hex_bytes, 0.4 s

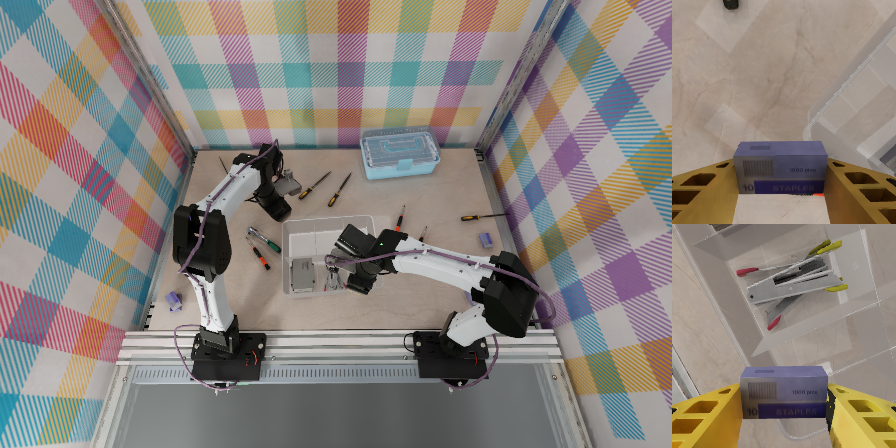R 57 844 330, -19 97 13, 30 -7 95, 50. L -188 837 545, 9 99 10, 68 2 -73, 50. Camera 950, 0 86 51, 100 1 0

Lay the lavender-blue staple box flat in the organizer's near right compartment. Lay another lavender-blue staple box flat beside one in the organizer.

70696C88B8878B8524949954B048DB70588FD2B962
